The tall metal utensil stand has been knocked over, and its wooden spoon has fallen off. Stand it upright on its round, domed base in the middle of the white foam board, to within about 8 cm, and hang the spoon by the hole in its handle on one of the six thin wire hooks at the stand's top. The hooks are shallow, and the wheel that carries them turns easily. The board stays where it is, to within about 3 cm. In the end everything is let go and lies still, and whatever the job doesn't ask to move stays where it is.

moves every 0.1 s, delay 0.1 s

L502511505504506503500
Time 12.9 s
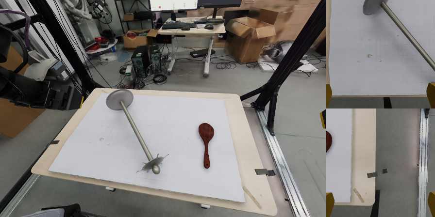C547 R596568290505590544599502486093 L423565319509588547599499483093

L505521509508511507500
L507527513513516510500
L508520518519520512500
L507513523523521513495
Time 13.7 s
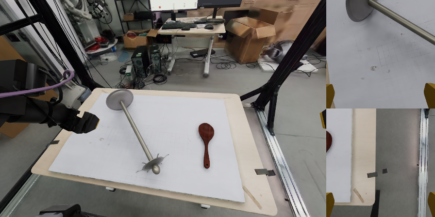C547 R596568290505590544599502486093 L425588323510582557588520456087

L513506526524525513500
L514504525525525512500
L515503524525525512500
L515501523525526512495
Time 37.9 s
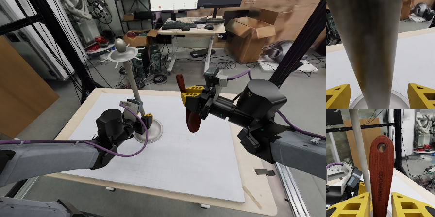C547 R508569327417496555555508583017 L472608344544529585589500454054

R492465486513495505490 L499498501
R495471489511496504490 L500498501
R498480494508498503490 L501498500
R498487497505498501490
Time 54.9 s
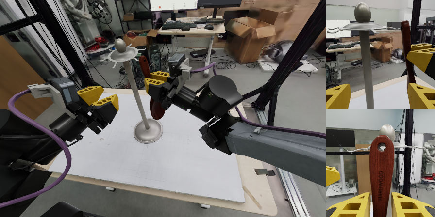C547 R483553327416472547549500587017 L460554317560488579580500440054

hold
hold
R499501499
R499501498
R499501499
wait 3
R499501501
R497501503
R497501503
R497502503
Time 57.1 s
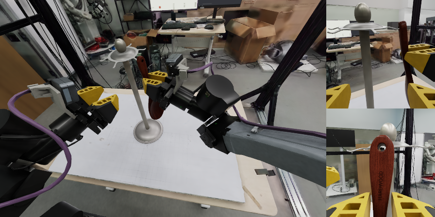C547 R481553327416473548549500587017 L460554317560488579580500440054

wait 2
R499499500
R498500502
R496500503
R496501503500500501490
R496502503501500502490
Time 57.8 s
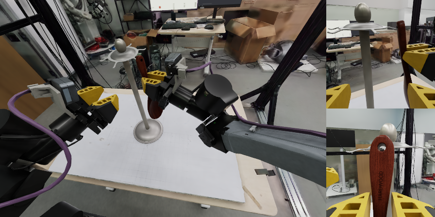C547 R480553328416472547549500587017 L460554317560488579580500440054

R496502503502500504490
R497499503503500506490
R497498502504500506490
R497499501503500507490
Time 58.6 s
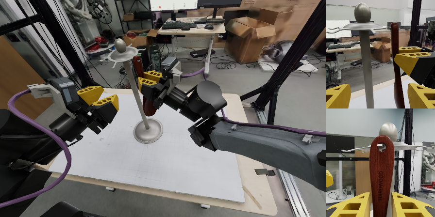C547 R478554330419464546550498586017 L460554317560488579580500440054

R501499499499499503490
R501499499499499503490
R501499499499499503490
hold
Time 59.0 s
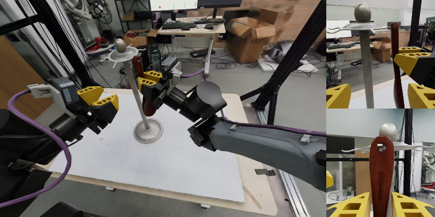C547 R478554330419464546550499587017 L460554317560488579580500440054

hold
hold
hold
hold
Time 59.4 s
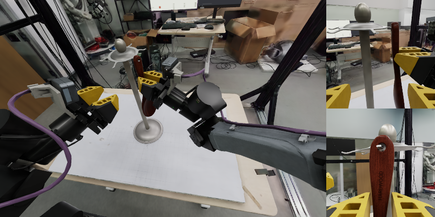C547 R478553330419463546550500587017 L460554317560488579580500440054

hold
hold
hold
R501501500500500499534
R500501500500500499534
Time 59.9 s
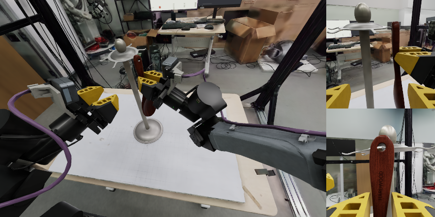C547 R478553330420462546550500587036 L460554317560488579580500440054

R500501500500500499525
hold
hold
hold
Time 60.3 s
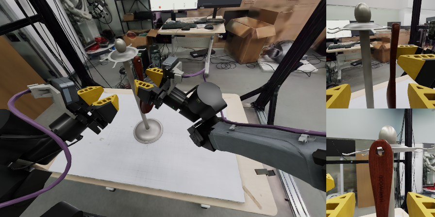C547 R478553330420462546550500587049 L460554317560488579580500440054

R505502496
R511502491
R517502486498500497500
R522492481499500496500
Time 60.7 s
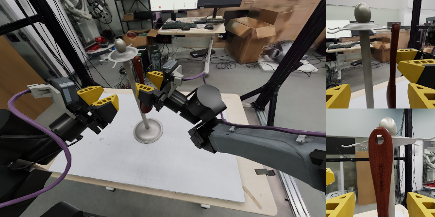C547 R478560329418467547550502587049 L460554317560488579580500440054

R527479476501499496500
R529476477501499496500
R525485483501500495500
R519496487499499494500
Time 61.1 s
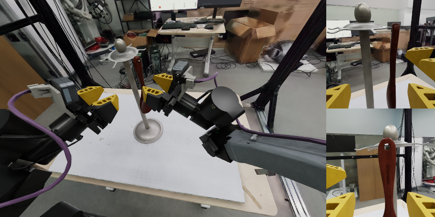C547 R486553323418467548550501587049 L460554317560488579580500440054

R514503489498499493500
R514504490498499494500
R514499490499499495500
R513496490500499495500
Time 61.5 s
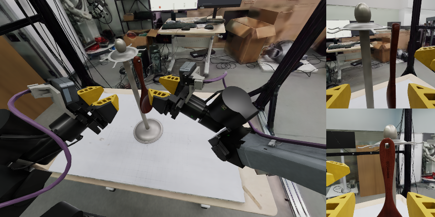C547 R489555320417472548550502587049 L460554317560488579580500440054

R513495490500499495500
R513495489500499496500
R512497490500499496500
R510497492500499496500
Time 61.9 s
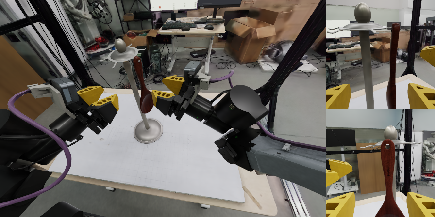C547 R491554318416474549550502587049 L460554317560488579580500440054

R508498494501499497500
R507497495
R506497495
R506496495
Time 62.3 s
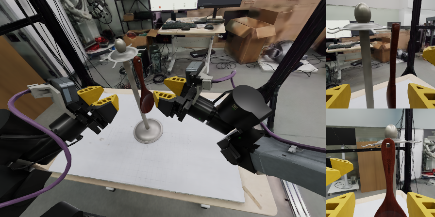C547 R492555318416475548549502587049 L460554317560488579580500440054

R506496496
R505496496
R503497497
hold
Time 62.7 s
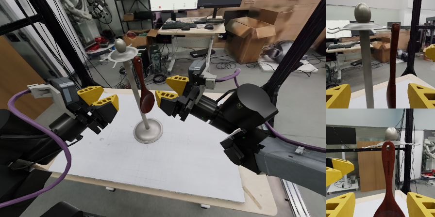C547 R493553317416475548549500587049 L460554317560488579580500440054

R500502500
R500502501
hold
hold
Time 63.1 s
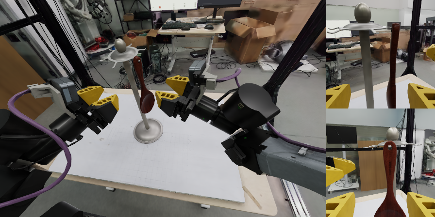C547 R493554317415476547549500587049 L460554317560488579580500440054

hold
hold
hold
hold
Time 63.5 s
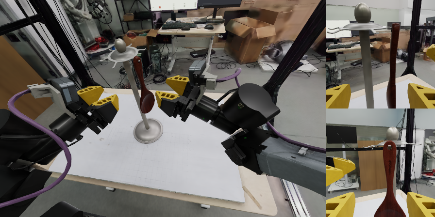C547 R493554317415476547549500587049 L460554317560488579580500440054

hold
hold
hold
hold
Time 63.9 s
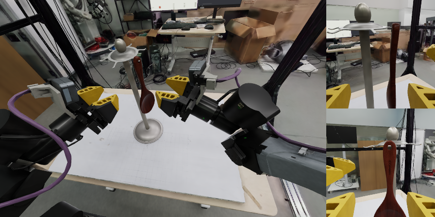C547 R493554317415476547549500587049 L460554317560488579580500440054

hold
hold
hold
hold
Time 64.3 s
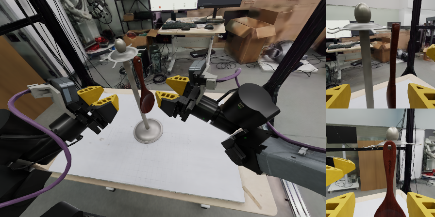C547 R493554317415476547549500587049 L460554317560488579580500440054

done
